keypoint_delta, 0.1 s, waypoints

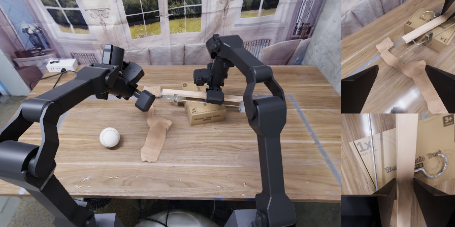R 151 557 620, -9 98 15, 12 -14 98, 25. L -119 489 557, 35 73 59, 78 13 -62, 86. Camera 658, -1 73 68, 100 2 0

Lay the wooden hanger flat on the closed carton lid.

R495508503504497520498504471 L500501500502498499502499500
